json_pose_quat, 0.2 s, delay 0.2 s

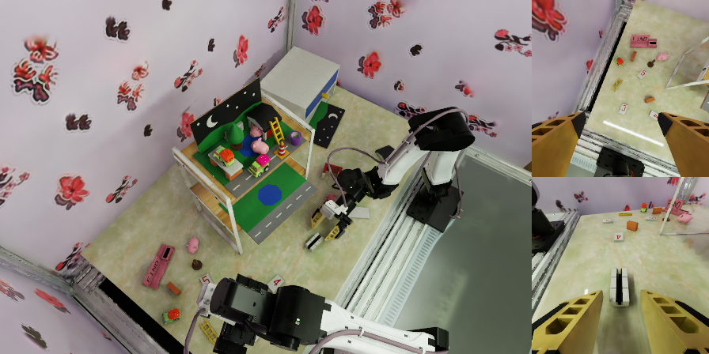R 218 27 42, 15 89 -42, 98 -17 -2, 45. L 251 395 271, 47 17 -86, 35 -94 0, 93. Camera 119 448 1024, 31 -42 -86, -81 -59 0
{"right": {"position": [0.218, 0.027, 0.042], "rotation": [0.350, -0.650, -0.539, -0.406], "gripper": 0.045}, "left": {"position": [0.251, 0.395, 0.271], "rotation": [0.046, -0.950, -0.171, -0.256], "gripper": 0.093}}

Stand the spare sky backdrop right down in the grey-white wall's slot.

{"right": {"position": [0.208, -0.047, 0.091], "rotation": [0.345, -0.636, -0.561, -0.402]}}
